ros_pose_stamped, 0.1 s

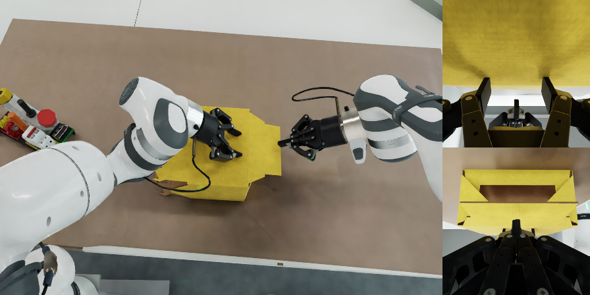R 424 -149 142, -3 81 -58, -100 -3 0, 0. L 415 -28 136, 5 -69 -72, 100 7 0, 61. Camera 8 1 965, 43 2 -90, 7 -100 2
right_pose: {position: {x: 0.4242, y: -0.1493, z: 0.1421}, orientation: {x: -0.639, y: 0.618, z: 0.329, w: 0.318}}
right_gripper: {position: 0.0000}
left_pose: {position: {x: 0.4152, y: -0.0280, z: 0.1359}, orientation: {x: 0.633, y: 0.677, z: -0.255, w: 0.276}}
left_gripper: {position: 0.0611}

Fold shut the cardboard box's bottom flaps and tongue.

right_pose: {position: {x: 0.4200, y: -0.1513, z: 0.1440}, orientation: {x: -0.636, y: 0.624, z: 0.326, w: 0.316}}
left_pose: {position: {x: 0.4011, y: -0.0151, z: 0.1129}, orientation: {x: 0.642, y: 0.683, z: -0.238, w: 0.254}}
left_gripper: {position: 0.0609}
